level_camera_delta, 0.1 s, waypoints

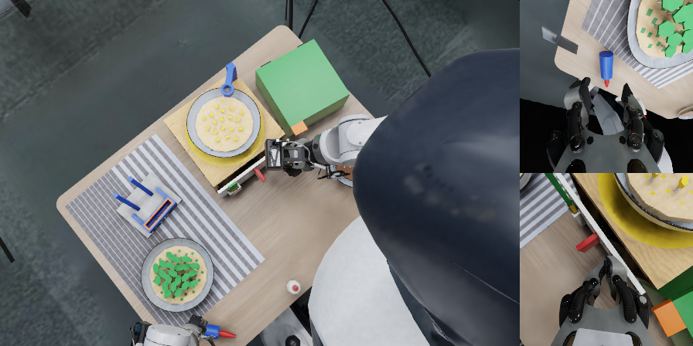R 38 1073 246, -70 71 -4, -5 1 100, 0. L -137 1040 -161, 11 99 -1, 19 -1 98, 51. Camera 1134, 0 98 20, 100 0 0

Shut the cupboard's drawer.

R494498510500500500500 L500499501500500500501
